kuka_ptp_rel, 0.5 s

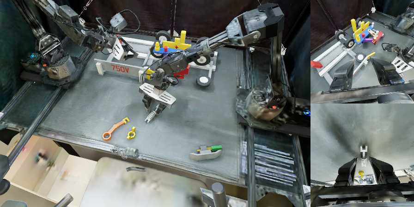R joints 9 23 12 16 47 110, -124 -30 17, -22 9 -97, -35 -94 -1, 36. L joints -17 -11 41 68 51 -104, 50 96 181, 58 -59 -57, -71 -71 0, 45. Camera -563 -161 708, 57 15 -81, 25 -97 -1

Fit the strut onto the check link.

R: PTP_REL {A1 0.01, A2 -0.09, A3 0.18, A4 -0.05, A5 -0.05, A6 0.14}
R: GRIP(6.6)
L: GRIP(44.7)
